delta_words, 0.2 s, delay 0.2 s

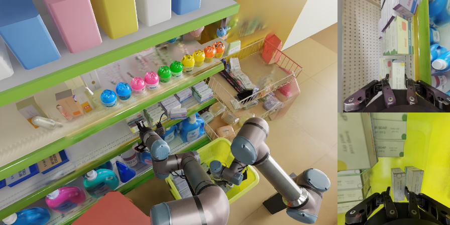R 374 1511 436, 29 94 -15, 84 -18 51, 46. L -165 990 620, -44 52 73, 26 86 -44, 46. Camera 1584, 0 81 58, 100 0 0

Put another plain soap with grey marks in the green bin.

R left 1 up 120 away 1 tipaway 0 open 1 L right 7 up 6 near 10 tipaway 0 close 46
